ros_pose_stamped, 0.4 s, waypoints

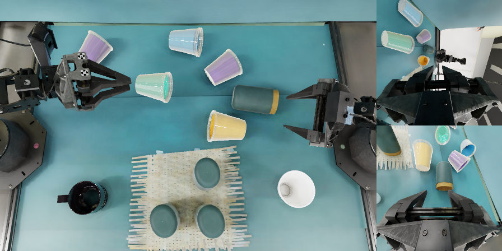R 82 -249 65, 27 73 -63, 96 -14 26, 64. L 94 129 208, 26 -92 -28, 4 -28 96, 24. Camera -129 4 677, 28 0 -96, 0 -100 0
right_pose: {position: {x: 0.0817, y: -0.2485, z: 0.0651}, orientation: {x: -0.646, y: -0.631, z: -0.389, w: 0.182}}
right_gripper: {position: 0.0638}
left_pose: {position: {x: 0.0943, y: 0.1289, z: 0.2082}, orientation: {x: 0.795, y: 0.097, z: 0.093, w: 0.592}}
left_gripper: {position: 0.0240}

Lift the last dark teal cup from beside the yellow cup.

right_pose: {position: {x: 0.0867, y: -0.2385, z: 0.0451}, orientation: {x: -0.647, y: -0.631, z: -0.388, w: 0.182}}
right_gripper: {position: 0.0253}
left_pose: {position: {x: 0.0950, y: 0.1282, z: 0.2075}, orientation: {x: 0.796, y: 0.093, z: 0.096, w: 0.591}}
left_gripper: {position: 0.0642}
